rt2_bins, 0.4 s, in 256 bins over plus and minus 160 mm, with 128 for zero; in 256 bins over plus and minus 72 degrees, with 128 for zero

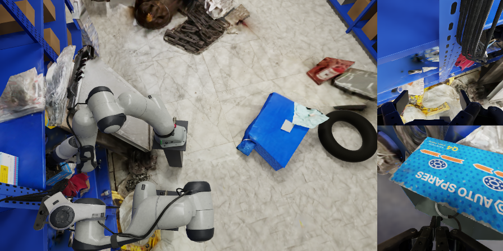R 649 62 181, 74 30 -61, -62 66 -42, 4. L 345 299 380, 45 -1 -89, 0 -100 2, 87. Camera -212 270 1443, 3 -39 -92, -100 -8 0

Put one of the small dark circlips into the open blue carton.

0 141 133 118 128 128 128 254 128 128 128 128 128 128 1
